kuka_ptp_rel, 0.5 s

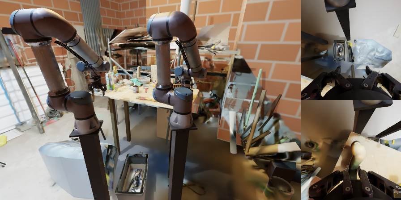R joints 46 -97 144 -137 -90 -35, 317 -425 956, 0 0 -100, 15 99 0, 32. L joints 70 -97 136 -128 -90 -8, 377 311 1002, 0 0 -100, 19 98 0, 87. Camera -806 -23 1443, 92 -9 -39, -10 -100 -1

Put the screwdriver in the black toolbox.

R: PTP_REL {A1 10.81, A2 -8.36, A3 -6.55, A4 14.93, A5 0.12, A6 10.81}
R: GRIP(0.0)
L: GRIP(86.7)
